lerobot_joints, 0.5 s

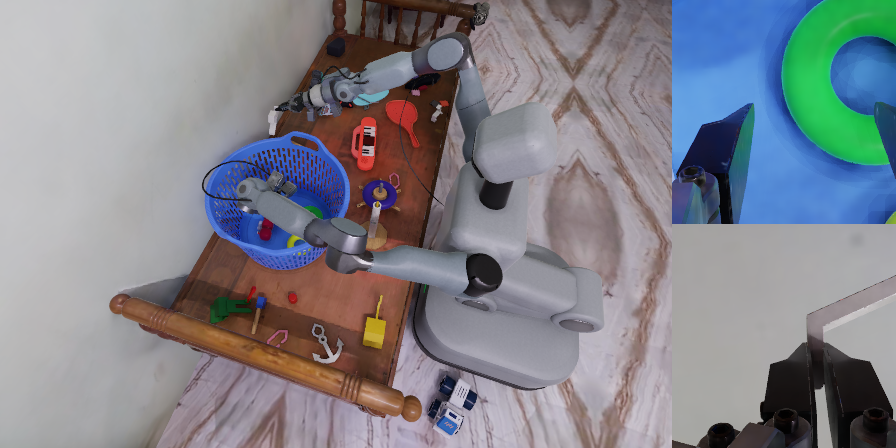R joints -102 -65 37 82 -22 -5 7, 778 -283 287, 89 18 -41, -15 98 12, 6. L joints 138 78 -81 -42 -66 -3 78, 612 9 99, -16 -47 -87, -95 32 0, 47. Camera 241 638 1180, 16 -49 -86, -95 -31 0
{"right_j1.pos": -102.1, "right_j2.pos": -65.2, "right_j3.pos": 36.7, "right_j4.pos": 82.4, "right_j5.pos": -22.3, "right_j6.pos": -5.4, "right_j7.pos": 7.5, "right_grip.pos": 6, "left_j1.pos": 138.0, "left_j2.pos": 78.4, "left_j3.pos": -80.8, "left_j4.pos": -42.1, "left_j5.pos": -65.8, "left_j6.pos": -3.2, "left_j7.pos": 78.2, "left_grip.pos": 47}

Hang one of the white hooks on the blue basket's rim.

{"right_j1.pos": -101.4, "right_j2.pos": -70.4, "right_j3.pos": 34.6, "right_j4.pos": 79.1, "right_j5.pos": -32.3, "right_j6.pos": -4.2, "right_j7.pos": 13.4, "right_grip.pos": 0, "left_j1.pos": 138.0, "left_j2.pos": 78.2, "left_j3.pos": -80.9, "left_j4.pos": -42.1, "left_j5.pos": -65.8, "left_j6.pos": -3.0, "left_j7.pos": 78.3, "left_grip.pos": 47}
